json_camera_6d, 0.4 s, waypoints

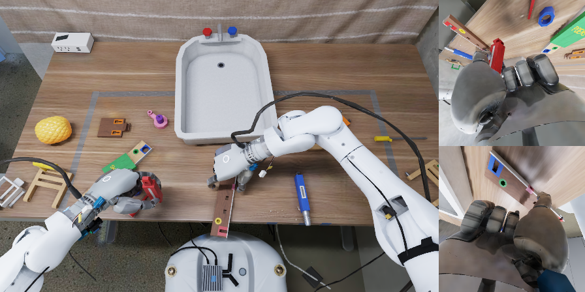R 24 117 844, 2 45 89, 99 14 -10, 64, tips -57 -126 235, -54 -202 236, -20 -142 134, 1 -143 131, 21 -149 123. L -162 129 747, 52 39 76, 0 -89 46, 17, tips -62 152 217, -63 179 218, -32 149 122, -11 151 120, 9 156 112. Camera 845, -1 -46 -89
{"right": {"position": [0.024, 0.117, 0.844], "rotation": [0.171, -0.881, 0.441, 0.985, 0.143, -0.096], "gripper": 0.064, "thumb": [-0.057, -0.126, 0.235], "index": [-0.054, -0.202, 0.236], "middle": [-0.020, -0.142, 0.134], "ring": [0.001, -0.143, 0.131], "little": [0.021, -0.149, 0.123]}, "left": {"position": [-0.162, 0.129, 0.747], "rotation": [-0.856, 0.239, 0.459, -0.001, -0.887, 0.461], "gripper": 0.017, "thumb": [-0.062, 0.152, 0.217], "index": [-0.063, 0.179, 0.218], "middle": [-0.032, 0.149, 0.122], "ring": [-0.011, 0.151, 0.120], "little": [0.009, 0.156, 0.112]}}

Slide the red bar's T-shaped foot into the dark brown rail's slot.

{"right": {"position": [0.025, 0.114, 0.861], "rotation": [0.170, -0.879, 0.445, 0.985, 0.145, -0.092], "gripper": 0.067, "thumb": [-0.057, -0.126, 0.235], "index": [-0.054, -0.201, 0.236], "middle": [-0.020, -0.142, 0.134], "ring": [0.001, -0.143, 0.131], "little": [0.021, -0.149, 0.123]}, "left": {"position": [-0.162, 0.129, 0.747], "rotation": [-0.855, 0.238, 0.461, 0.001, -0.888, 0.460], "gripper": 0.000, "thumb": [-0.062, 0.152, 0.217], "index": [-0.063, 0.179, 0.218], "middle": [-0.032, 0.149, 0.122], "ring": [-0.011, 0.151, 0.120], "little": [0.009, 0.156, 0.112]}}
